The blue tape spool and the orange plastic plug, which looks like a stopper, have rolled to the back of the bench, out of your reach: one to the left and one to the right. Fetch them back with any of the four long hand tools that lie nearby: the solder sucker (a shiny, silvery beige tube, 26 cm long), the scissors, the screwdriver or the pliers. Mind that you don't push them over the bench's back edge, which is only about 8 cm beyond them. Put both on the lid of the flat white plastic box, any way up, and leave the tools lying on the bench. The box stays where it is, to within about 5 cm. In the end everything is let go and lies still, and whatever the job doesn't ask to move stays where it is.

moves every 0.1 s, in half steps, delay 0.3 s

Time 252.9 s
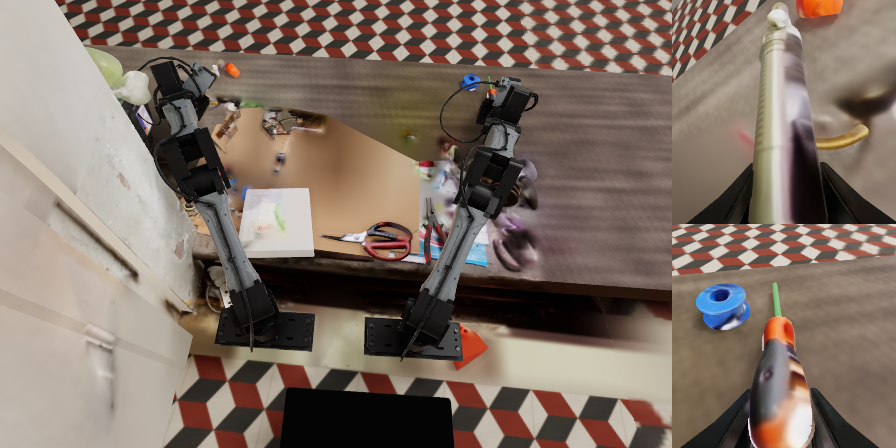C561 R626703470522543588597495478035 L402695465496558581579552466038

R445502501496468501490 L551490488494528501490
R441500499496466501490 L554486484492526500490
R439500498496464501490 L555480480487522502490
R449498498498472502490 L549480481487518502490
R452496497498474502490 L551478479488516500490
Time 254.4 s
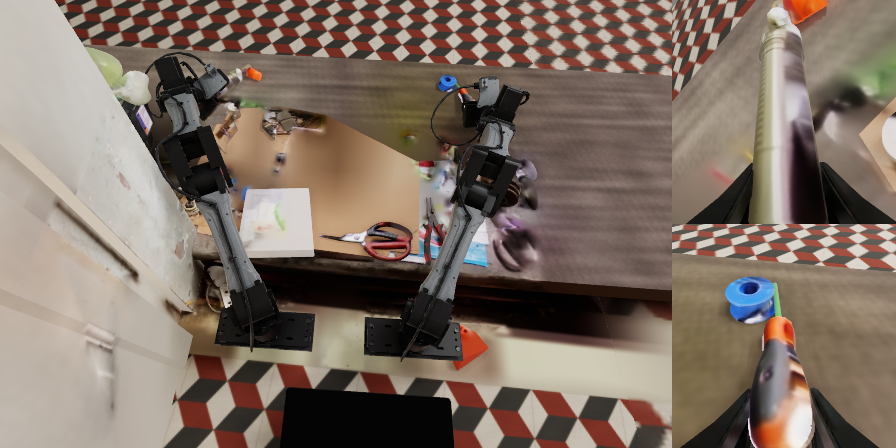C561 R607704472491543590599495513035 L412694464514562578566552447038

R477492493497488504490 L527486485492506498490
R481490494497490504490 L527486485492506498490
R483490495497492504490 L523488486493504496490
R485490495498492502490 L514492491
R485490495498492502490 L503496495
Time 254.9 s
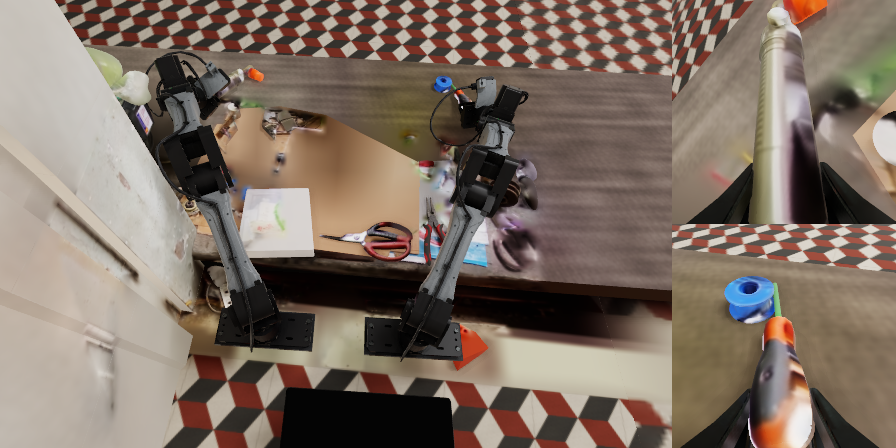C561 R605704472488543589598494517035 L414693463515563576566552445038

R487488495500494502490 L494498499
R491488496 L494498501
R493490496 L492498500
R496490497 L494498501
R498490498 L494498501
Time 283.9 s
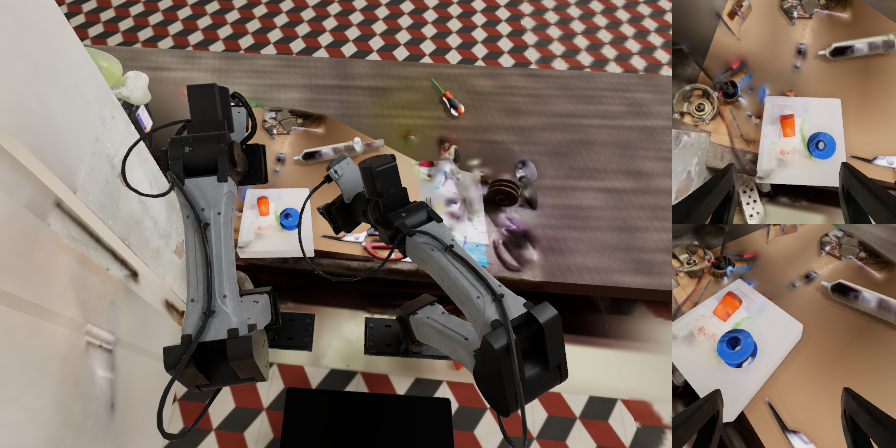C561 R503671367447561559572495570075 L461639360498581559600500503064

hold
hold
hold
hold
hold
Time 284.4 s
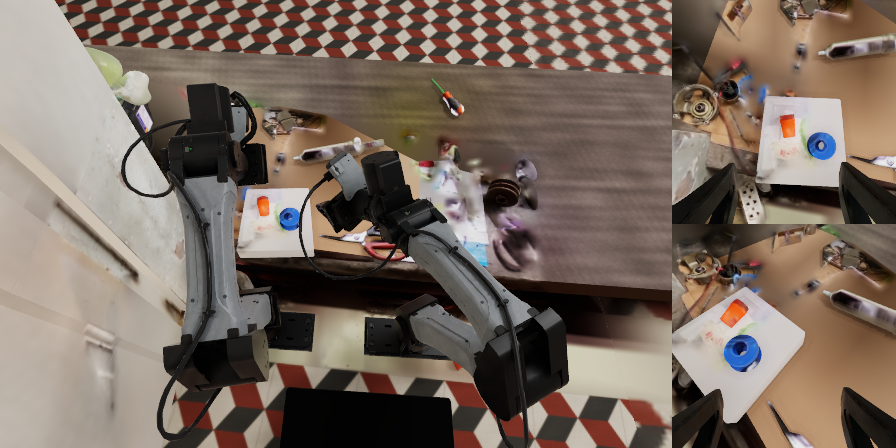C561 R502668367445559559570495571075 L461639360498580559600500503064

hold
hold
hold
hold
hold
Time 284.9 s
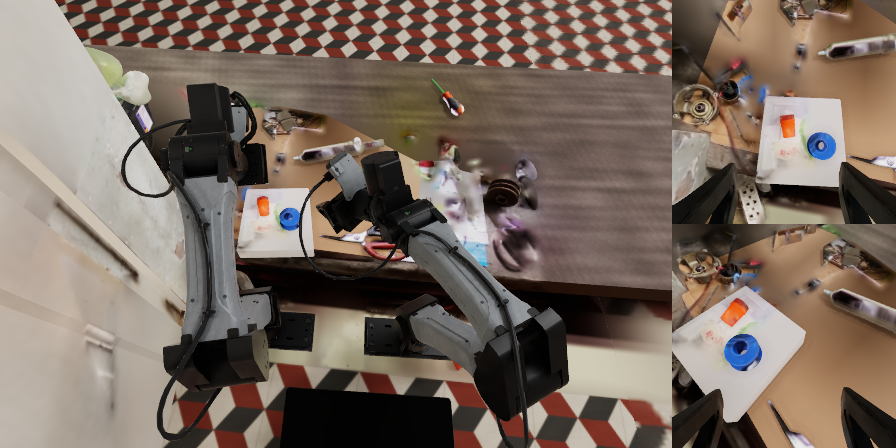C561 R502668367445559558570495571075 L461639360498580559600500503064

hold
hold
hold
hold
hold
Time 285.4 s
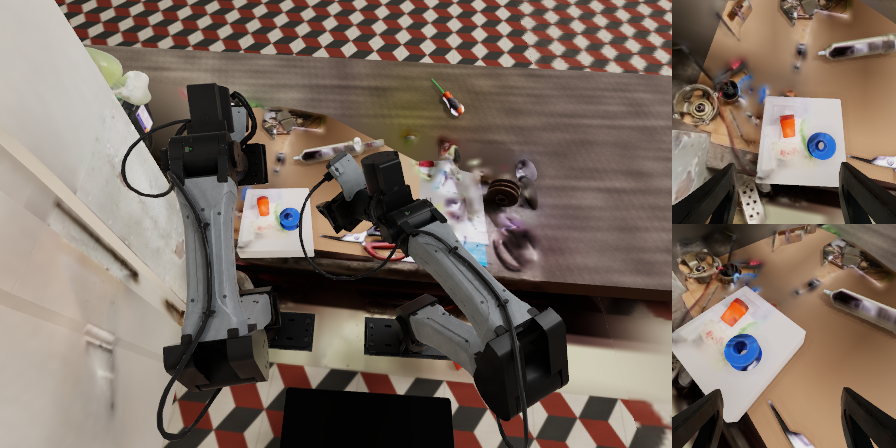C561 R502668367445559558570495571075 L461639360498580559600500503064

done
